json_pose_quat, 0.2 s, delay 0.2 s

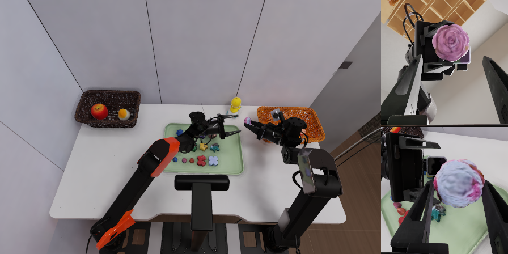R 417 -223 162, 61 77 -19, 63 -62 -47, 45. L 416 -176 160, 15 -98 8, 70 16 70, 62. Camera -111 29 900, 56 0 -83, 2 -100 2
{"right": {"position": [0.417, -0.223, 0.162], "rotation": [0.410, -0.756, -0.153, -0.486], "gripper": 0.045}, "left": {"position": [0.416, -0.176, 0.160], "rotation": [0.696, 0.604, 0.312, -0.231], "gripper": 0.062}}

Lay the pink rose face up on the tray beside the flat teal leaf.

{"right": {"gripper": 0.000}, "left": {"position": [0.418, -0.189, 0.163], "rotation": [0.697, 0.603, 0.311, -0.232], "gripper": 0.063}}
